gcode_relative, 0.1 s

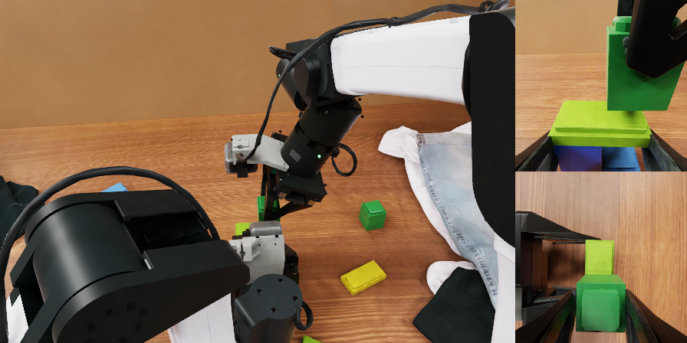R 347 -65 118, 2 43 -90, 100 1 3, 31. L 336 -43 50, 100 1 -8, 1 -100 -2, 61. Camera -56 -36 543, 75 -3 -66, -6 -100 -3

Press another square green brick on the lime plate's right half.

T1 G91 G1 X-0.2 Y0.5 Z-1.5 A0.0 B0.6 C0.0 S19.6
T2 G91 G1 X0.0 Y0.0 Z0.0 A0.0 B0.0 C0.0 S51.1
